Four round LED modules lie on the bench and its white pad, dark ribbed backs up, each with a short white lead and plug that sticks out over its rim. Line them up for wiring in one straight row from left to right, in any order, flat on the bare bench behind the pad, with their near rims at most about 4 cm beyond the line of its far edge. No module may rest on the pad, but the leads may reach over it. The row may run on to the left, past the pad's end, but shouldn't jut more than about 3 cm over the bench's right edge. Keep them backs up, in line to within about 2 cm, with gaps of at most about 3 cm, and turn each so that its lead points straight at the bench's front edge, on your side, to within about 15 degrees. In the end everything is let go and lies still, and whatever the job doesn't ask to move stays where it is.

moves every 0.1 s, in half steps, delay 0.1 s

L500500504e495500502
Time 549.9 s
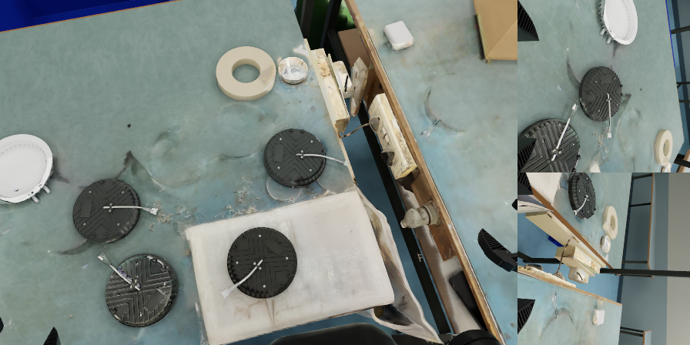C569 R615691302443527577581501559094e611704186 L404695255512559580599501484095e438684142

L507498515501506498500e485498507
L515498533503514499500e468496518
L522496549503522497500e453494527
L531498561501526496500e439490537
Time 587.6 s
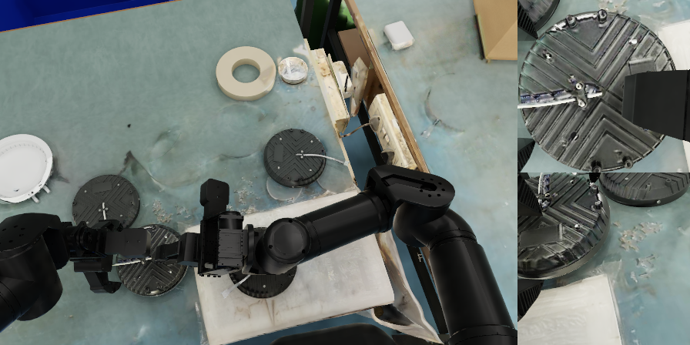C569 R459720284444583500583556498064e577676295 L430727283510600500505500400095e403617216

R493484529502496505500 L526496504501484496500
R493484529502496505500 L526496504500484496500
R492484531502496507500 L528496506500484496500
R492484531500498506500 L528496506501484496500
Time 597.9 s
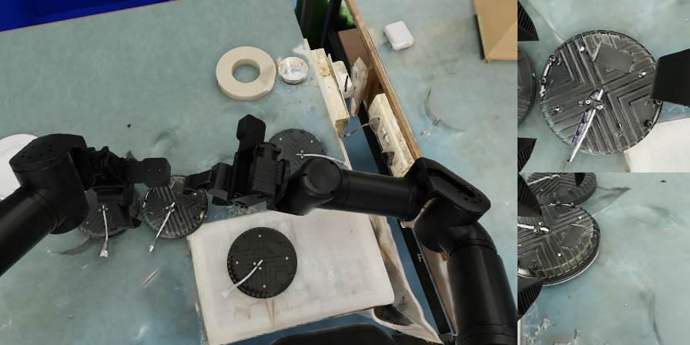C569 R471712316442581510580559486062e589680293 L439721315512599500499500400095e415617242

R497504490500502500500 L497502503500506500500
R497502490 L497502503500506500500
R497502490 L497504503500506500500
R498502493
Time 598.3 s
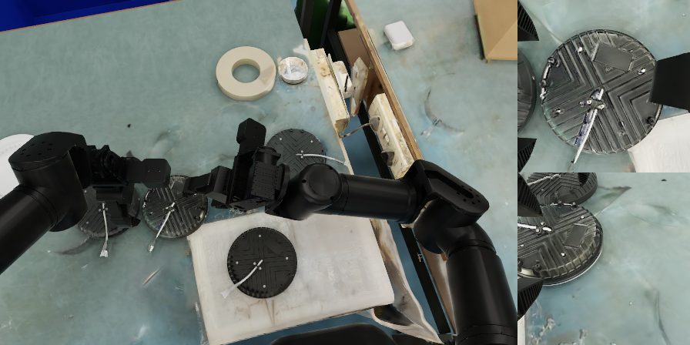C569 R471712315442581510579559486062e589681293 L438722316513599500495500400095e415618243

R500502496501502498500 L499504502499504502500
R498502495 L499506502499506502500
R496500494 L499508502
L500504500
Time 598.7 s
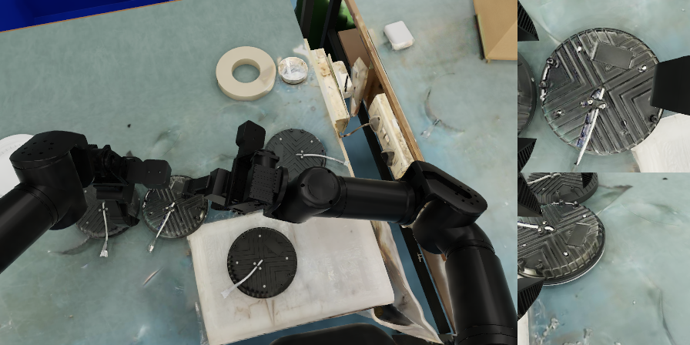C569 R471712314443581511580558485062e588681293 L438723316512599499492500400095e416618243

hold
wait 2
R500512500 L500512500
R501526498 L500524500
R501534498 L499532497
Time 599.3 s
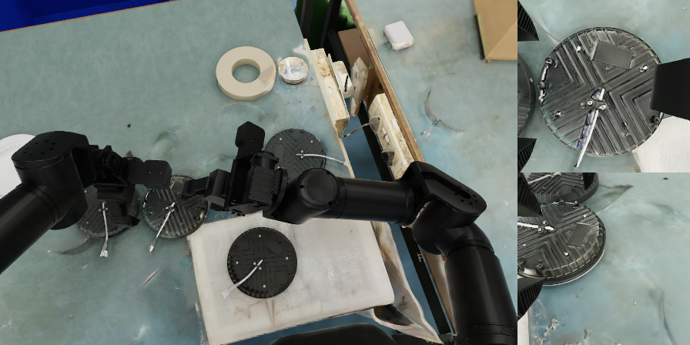C569 R470714313442581511580559485062e588682292 L438725316512599499492500400095e416619244

R502532501 L499532497
R503530503 L497530497
R503528503 L497528497
R503526503 L497524497
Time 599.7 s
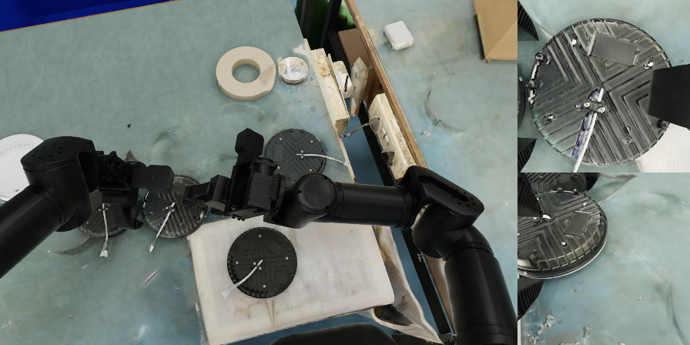C569 R470719313442581511580559485062e589683291 L438730316512599499492500400095e416622246

R503516503 L499518497
R496512505 L501512498
R490510505 L503510499
R490508505 L503508499
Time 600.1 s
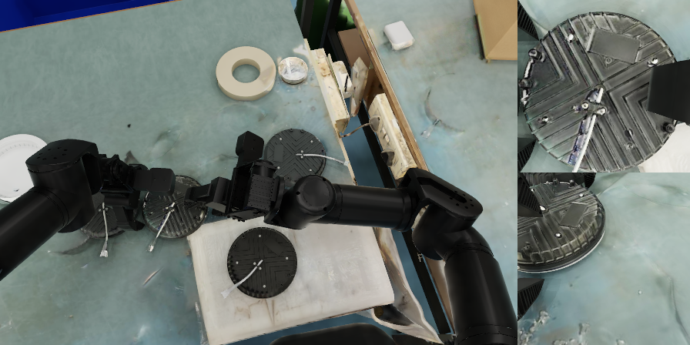C569 R470722313443581511580558485062e588684291 L439732316512599499492500400095e416623247

R492504504 L505506498
R494502504 L507504498
R490498503 L510502497
R488494504 L512500496
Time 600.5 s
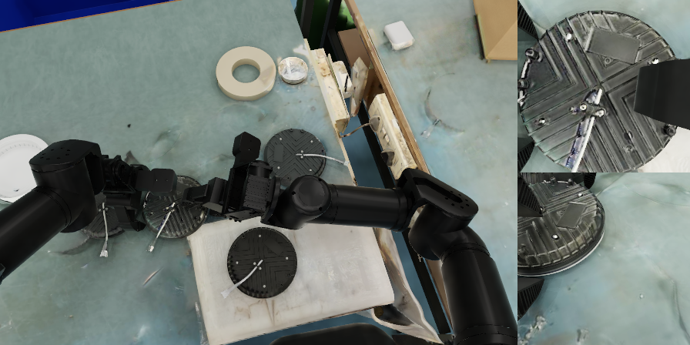C569 R468723313443581511580558485062e587684291 L439733316511599499492500400095e416623247

R489494507 L514500497
R487492506 L518498496
R486492503 L523498496
R486490503 L525498497
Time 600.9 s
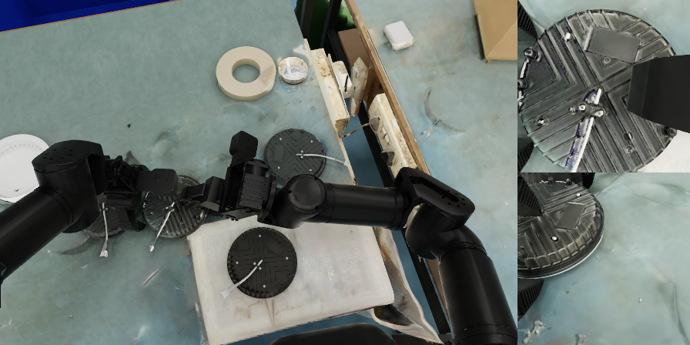C569 R468723314444582511581557485064e585684291 L438733316510600500493500400095e417622247

R487478501 L525486497500504496500
R487466501 L525474497500504496500
R487468501502500507500 L523478496498504495500
R485472501502500507500 L521490495498504495500
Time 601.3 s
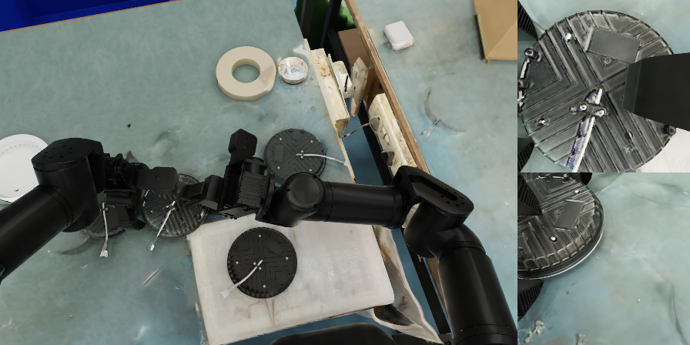C569 R468721314445583511581556484064e585683292 L439730316509600500493500400095e417621247

R487480500502500507500e500488506 L524496494498504493500
R487482501502498507500e500488506 L524498494500504494500
R487482501502498505500 L523498496500502496500
R487482501502500505500 L523498496
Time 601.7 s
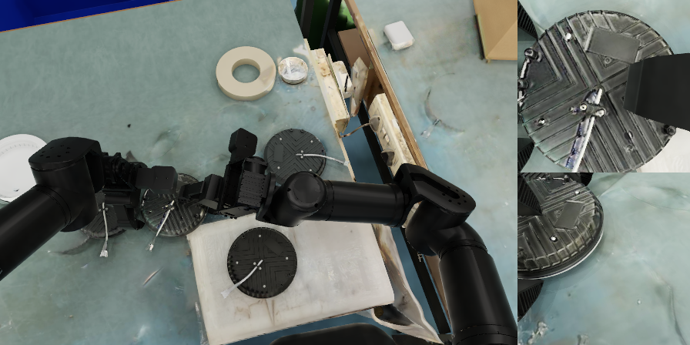C569 R468721314445583510581556484064e585682292 L439730316510600500493501400095e417621246

R487484501502500507500 L523498496498504495500
R487484500502498507500 L523498496498504495500
R487484500502498505500 L523498496500504496500
R487484501502498505500 L523498496500504496500
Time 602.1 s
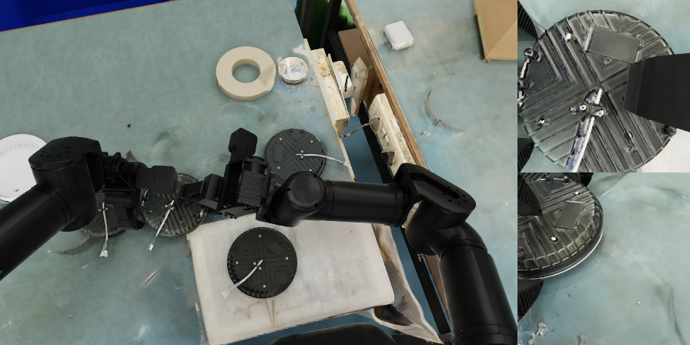C569 R468721314445583510581556484064e585682292 L439730316510600499493500400095e417621246

R487484501502500505500 L523498496500504496500
R487484501502500507500 L523498496500504496500
R487484500502498507500 L522498493500504496500
R485484499502498507500 L522498493498504495500
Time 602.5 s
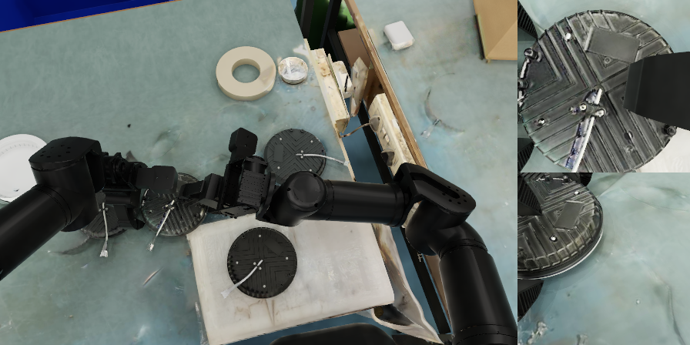C569 R468721314445583510581556484064e585682292 L439730316509600500493501400095e417621246

R485484501502500507500 L521498495498504495500
R487484501502500507500 L523498496500504496500
R487484501 L523498496500504496500
R487484501 L524498494498504495500
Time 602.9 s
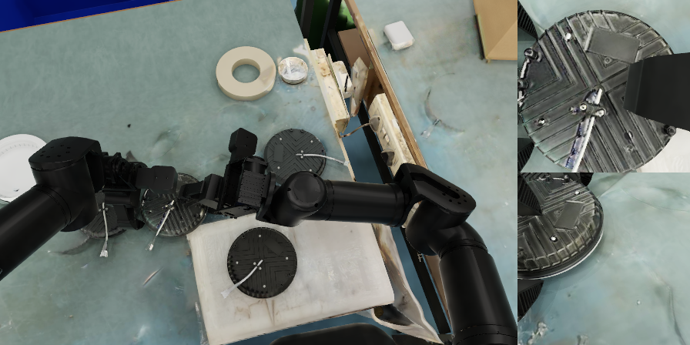C569 R468721314445583510581556484064e585682292 L439730316509600500493500400095e417621246

R487484501502498505500 L524498494498504495500
R487484501 L523498496500504496500
R487484501 L523498496500504496500
R487484501502500505500 L524498494498504495500
R487484501502500507500 L524498494498504495500
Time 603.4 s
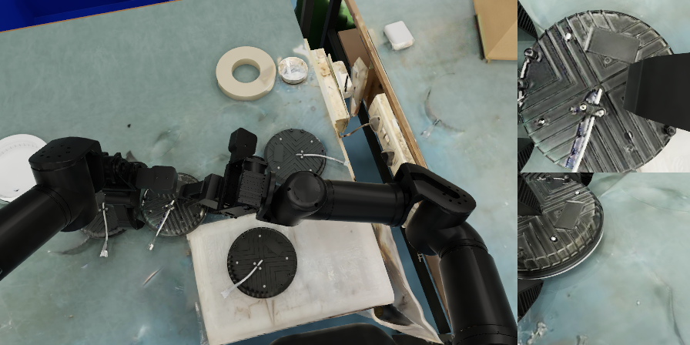C569 R468721314445583510581556484064e585682292 L439730316509600500493500400095e417621246

R487484500502500507500 L524498494498504495500
R489480511502498505500 L523486496500494496500
R490474522502496505500 L525474497500486496500
R491476531502494507500 L526478499500480494500
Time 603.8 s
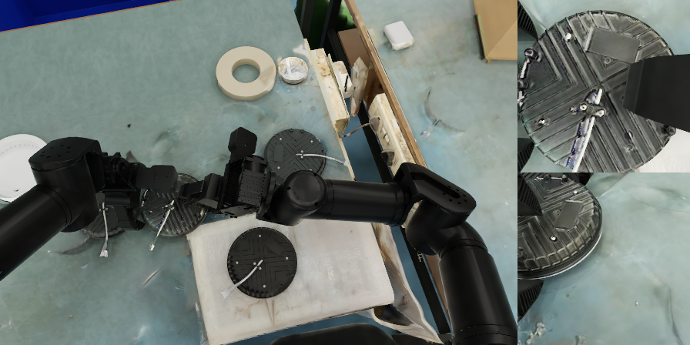C569 R468720316445583510582556485064e585681293 L439728316509600499499500400095e417620246

R490482533502494507500 L525488501500478494500
R491486531500496506500 L528492500502478494500
R489484530500496506500 L527492502501478496500
R487486529500494504500 L525492501500478496500
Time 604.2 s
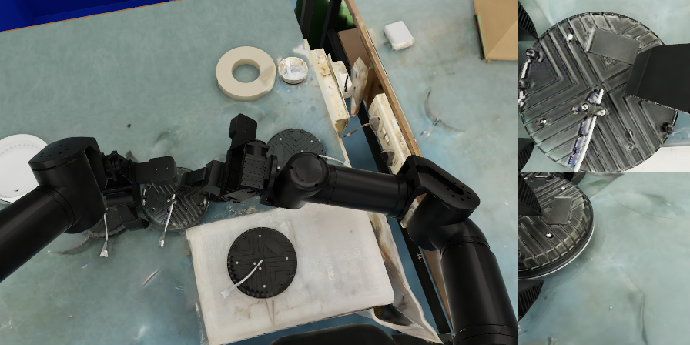C569 R469720322444583508582556488064e585678294 L440727315510599502518500402095e417618245

R486488527500492504500 L525498501501478496500
R486492525500494506500 L527502502501478496500
R486498520500494506500 L527504502501480498500
R485500518500494504500 L525506503501482498500
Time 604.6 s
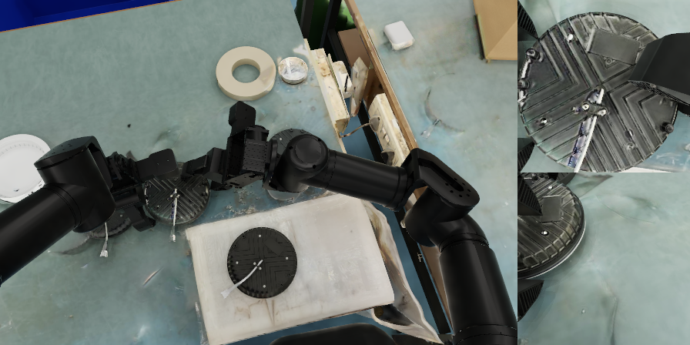C569 R469721329444582507582557491064e583676295 L441728316510599504536501407095e418618246

R484496509500494504500 L523502502500490496500
R485492507498494506500 L523498502500490496500
R483488511498494506500 L524496505501486496500
R484488513500494504500 L523496507501486496500
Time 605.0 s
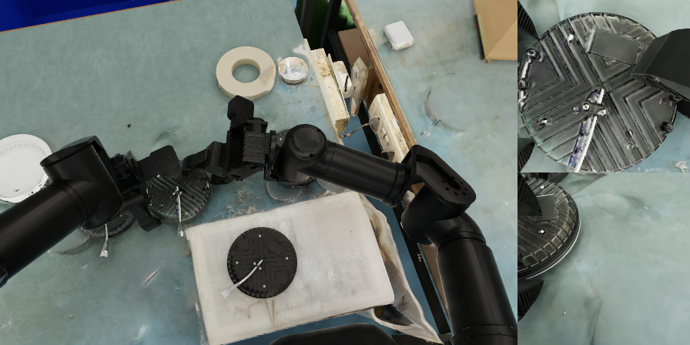C569 R468722332444582505582557493064e581675296 L442729316509599505546500411095e419618247

R485494507500496504500 L520502503501490496500
R487498501498496506500 L518506503501494498500
R485500499499496504500 L516508502501494498500
R487500500 L516506504501496496500
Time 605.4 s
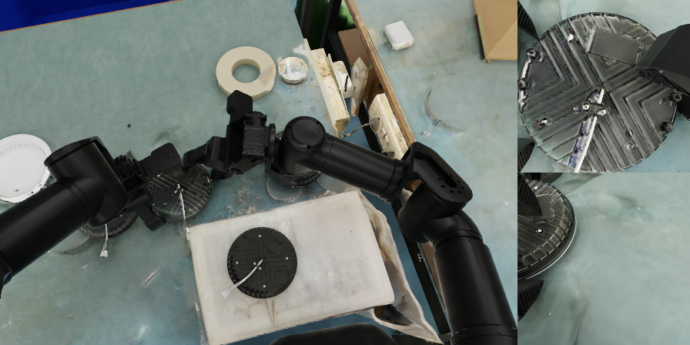C569 R468723335444582504582557494064e579674296 L443731316509599506553501415095e419619248

R486496497500496504500 L516504504
R487494495500496506500 L514500503
R487492495 L514498503
R489494496 L512500502
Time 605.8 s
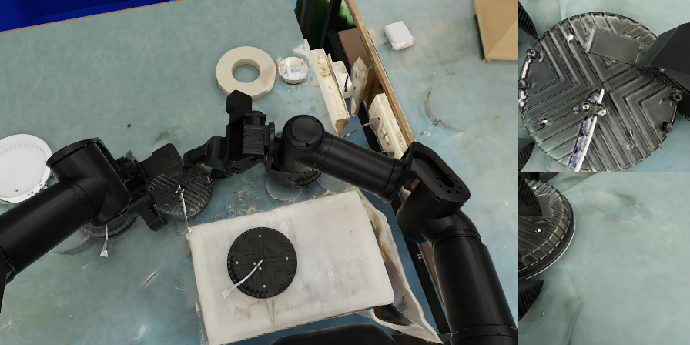C569 R468724335443582504582557495064e579674296 L443732316509599506554501416095e419620249

R491496495 L510504502
R493498495 L510506502
R493498495 L509504499
R495496496 L507502498
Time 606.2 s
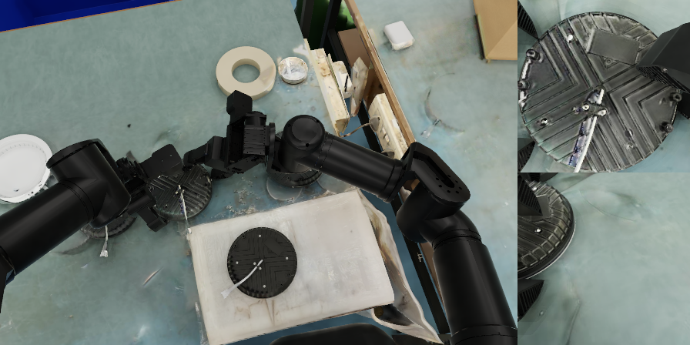C569 R468725335443582504582558496064e579674296 L443732316509599507553501416095e419620248

R496496499 L505502498
R498498499 L503504497
R500498500 L502504494
R502498501 L502504494
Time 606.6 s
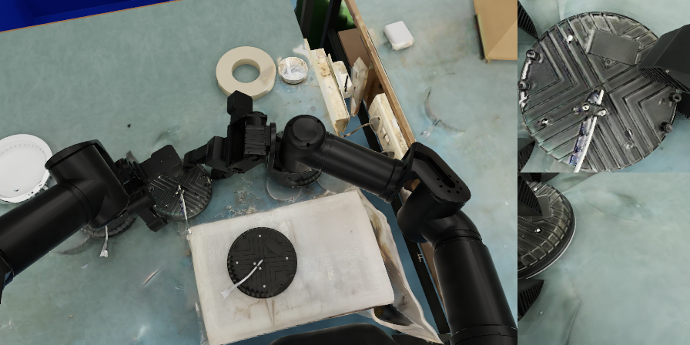C569 R468725335442581503581558496063e579674296 L443733316510599507553501415095e418621248

R506494502 L498500493
R509490504 L496494492
R507490505 L496496494
R505494504 L497498497
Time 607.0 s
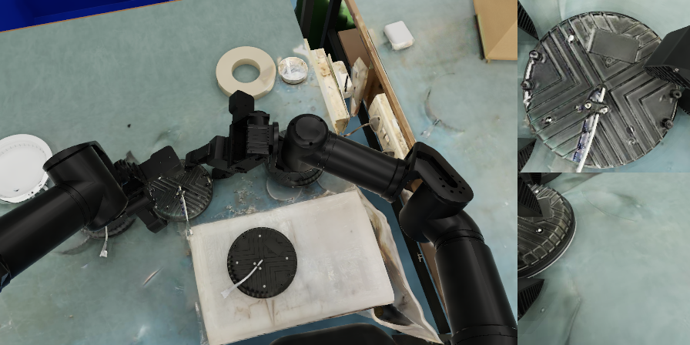C569 R469724335441581503581559496062e580674296 L443732315511599507553500415095e418620247

R501496503 L497500497
R501496503 L496500499
R501496503 L496500499
R501496503 L496500499
R501496503 L496500499
R501496503 L496500499
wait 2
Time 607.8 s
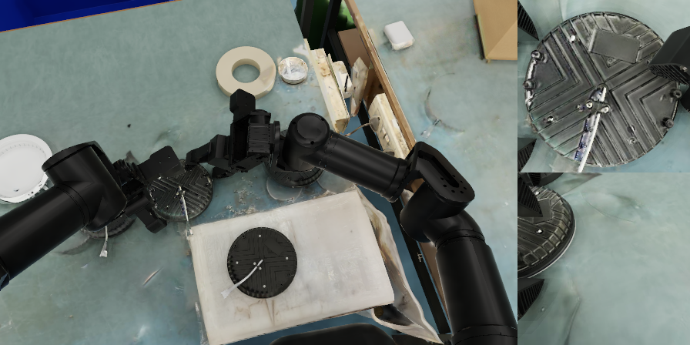C569 R469723336441581503581559496062e580673296 L443732315511599507553500415095e418620247

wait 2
R500488500 L498490499499498502500
R502476501 L501478498
R499468502 L504470501
R499470502 L506468502
R500472500 L506470502
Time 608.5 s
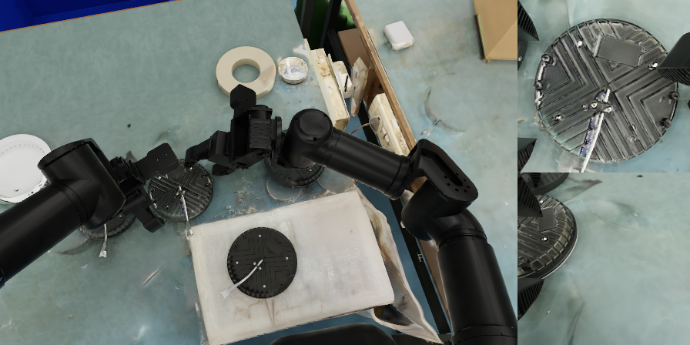C569 R470718336441581503581559496062e581672297 L442727314510599506554500416095e418618246

R507474505 L514472503
R514476508 L522474504501498498500
R522486510 L531482508501496498500
R524494511 L533490508
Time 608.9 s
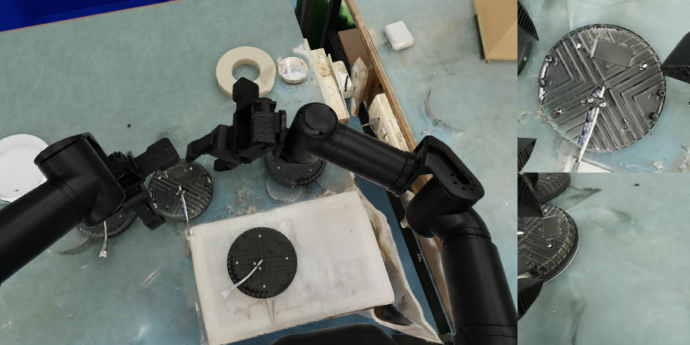C569 R472714337441581503581559496062e583670297 L445723315510599507556500417095e419615246

R524498511 L535496509500496500500
R524496511500502500500 L534498506
R526496512e515512495 L534496506500496500500
R526498510e513514494 L534496506500496500500
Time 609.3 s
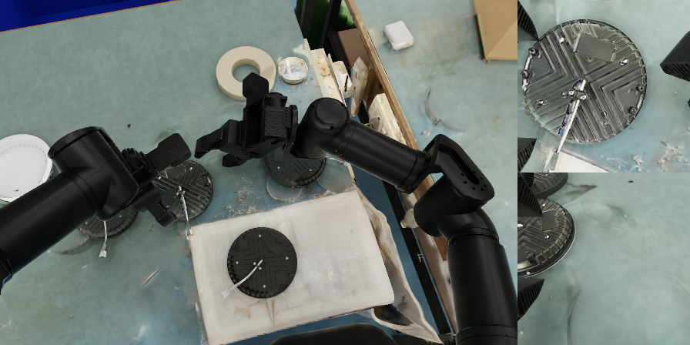C569 R477713339441581503581559496062e586670297 L451722316510599507559500419095e422615248

R524500509 L536496507500496500500
R526500512 L536498507500496500500
R526500512 L533498508500496500500
R526502512500502500500 L534500506501496498500
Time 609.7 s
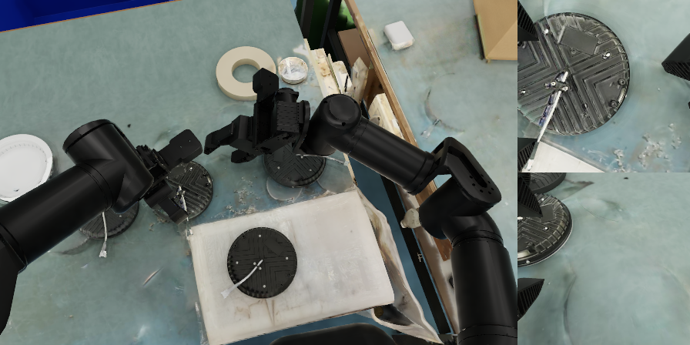C569 R483712341441581503581559496062e590671297 L457722317509599507562500421095e426614251

R525504514 L534500506501496498500
R524504511 L534502506500496500500
R524502509e511514493 L536502507500496500500
R527502512500502500500e511516493 L536502507500496500500
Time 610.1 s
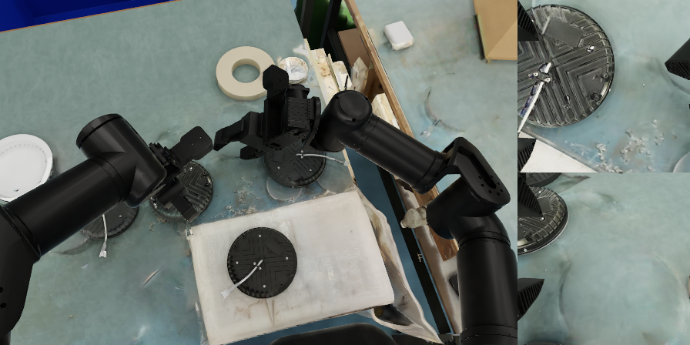C569 R488712344441581504581559496062e593671296 L463722318509599507565500424095e429615254

R526506512 L536500507500496500500
R525506514 L536500507500496500500
R525504514498504499500 L534500506500496500500
R527504514 L535502504501496498500
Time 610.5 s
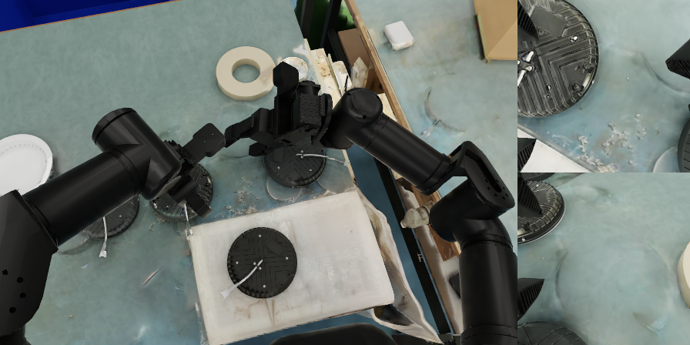C569 R493713346441581504581559494062e595672295 L468722319509599508568500426095e433615257

R526504512 L535502504501496498500
R526504510 L537502505500496500500
R526504512 L536500507
R525504514e509512493 L536500507500496500500
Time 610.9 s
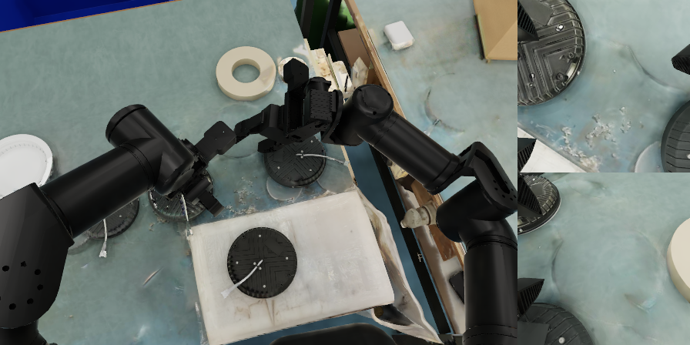C569 R498713348442581504581558494062e597672295 L475722320509599508570500428095e436615259

R525502514500502500500e509512493 L534502506
R524504511 L535502504501496498500
R524504509500502500500 L535500504501496498500
R526504512 L537500505500496500500
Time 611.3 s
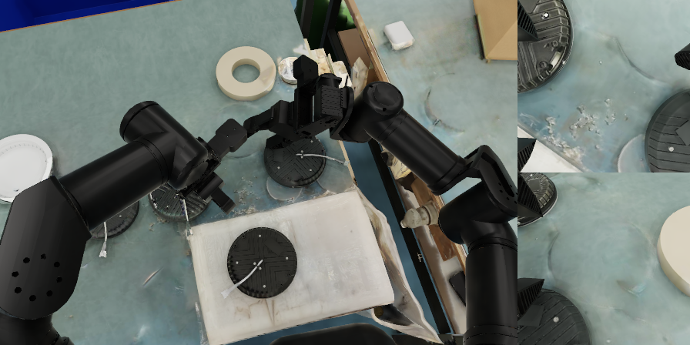C569 R503713350442581505581558493062e599673294 L480723321508599509573500431095e440616262

R526504512 L538500506500496500500e513518516
R525502514499504502500 L537500505500496500500e510522514
R525502514 L539502504499496497500
R524502511 L537500505501496498500
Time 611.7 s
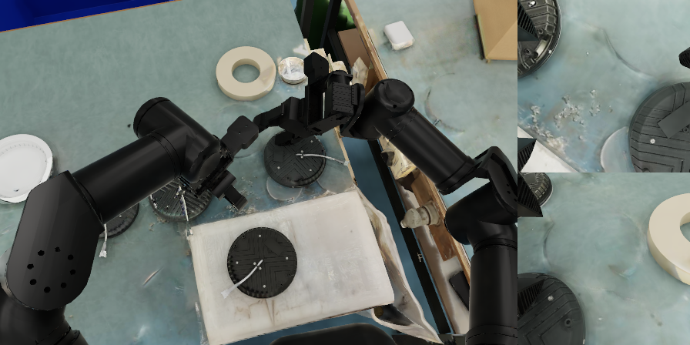C569 R508713353442581506581559492062e602672294 L486723322508599509575500434095e443618264

R522504510 L537500505501496498500
R525502514 L534500506501496498500
R525500514500504500500e504508495 L537500505500496500500e514520514
R523500513e504510495 L537500505500496500500e511524515
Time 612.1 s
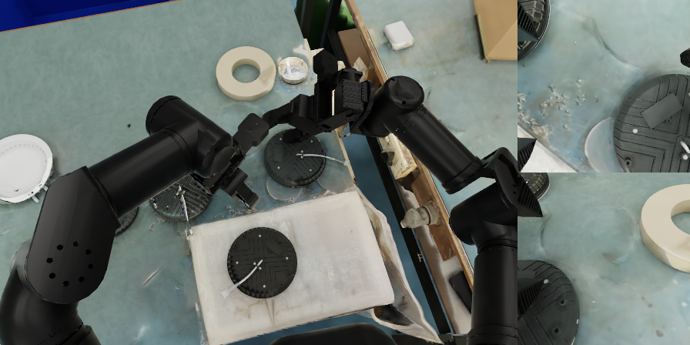C569 R513713355442581507580559491062e603672293 L491722323506599510578501437095e447619266

R522504508 L542502503499496497500
R524504511 L539502504499496497500
R527502514 L537502505501496498500
R525500514500504500500 L536500507501496498500
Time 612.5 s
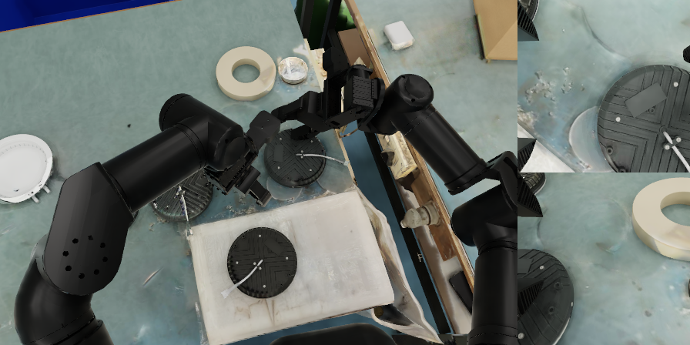C569 R518714357442581507581558491062e605672293 L498723324507599510580500440095e450623268

R525500514 L535500504500496500500e515524512
R524502511 L534502506500496500500e512530513
R522502510 L540504502500496496500
R521500512499504502500 L535500503501496496500
